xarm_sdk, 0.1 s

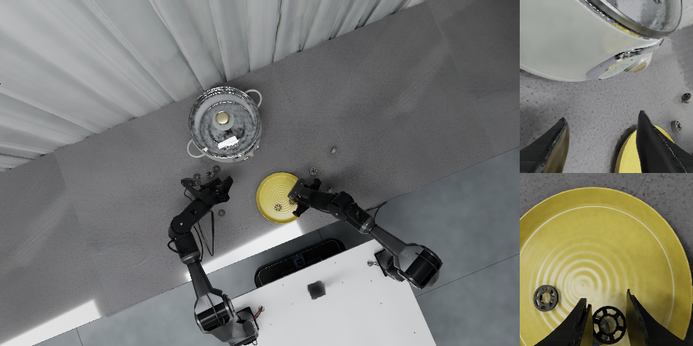R 371 -51 49, 35 44 -83, 51 -83 -23, 21. L 500 152 118, 40 -72 -56, -37 -69 62, 43. Camera 416 59 1185, 6 -3 -100, -39 -92 0
right.set_servo_cartesian([371.3, -50.9, 49.0, -164.7, -31.0, 23.9])
right.set_gripper_position(180)
left.set_servo_cartesian([500.3, 152.4, 117.8, 132.0, -33.0, 2.9])
left.set_gripper_position(368)

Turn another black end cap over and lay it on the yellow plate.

right.set_servo_cartesian([384.5, -55.3, 50.6, -168.1, -34.3, 25.2])
right.set_gripper_position(0)
left.set_servo_cartesian([521.2, 192.1, 85.3, 159.4, -45.2, -24.9])
left.set_gripper_position(365)
